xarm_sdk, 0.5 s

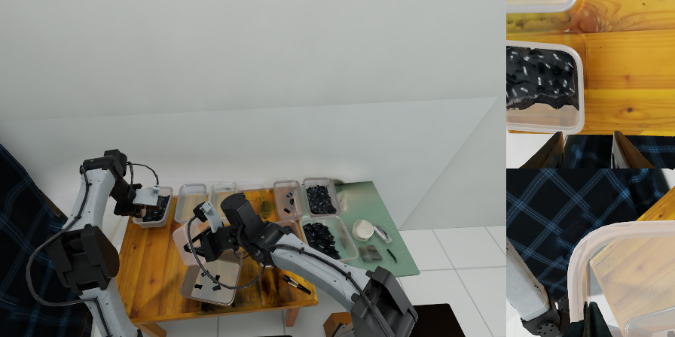R 224 115 261, 1 93 -37, 74 -26 -62, 2. L 413 326 160, 10 -6 -99, -99 -1 -10, 32. Camera -88 -58 887, 68 0 -74, -4 -100 -3
right.set_servo_cartesian([224.1, 114.6, 261.1, -120.7, -43.5, 21.5])
right.set_gripper_position(18)
left.set_servo_cartesian([412.6, 325.7, 160.1, -174.0, -3.7, -90.0])
left.set_gripper_position(275)

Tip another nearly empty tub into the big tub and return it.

right.set_servo_cartesian([190.5, 110.3, 311.5, -86.7, -40.7, -9.0])
right.set_gripper_position(0)
left.set_servo_cartesian([412.8, 325.5, 160.3, -173.9, -3.8, -90.0])
left.set_gripper_position(277)
